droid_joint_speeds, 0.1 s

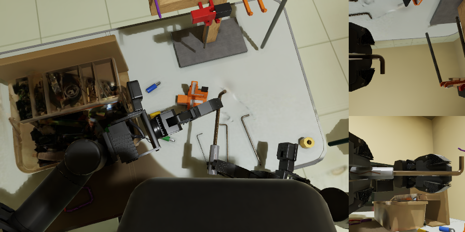R joints 16 -68 64 -119 -109 -15 57, 166 -79 123, 53 81 24, 11 21 -97, 21. L joints -17 39 -50 -113 114 28 4, 311 -119 130, 19 -97 -18, -10 -20 97, 9. Camera 156 24 780, 23 -5 -97, -23 -97 0

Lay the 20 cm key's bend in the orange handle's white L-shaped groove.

[0.00, 0.00, 0.00, 0.00, 0.00, 0.00, 0.00, 1.00, -0.12, -0.11, -0.01, 0.16, 0.04, 0.07, 0.02, 1.00]
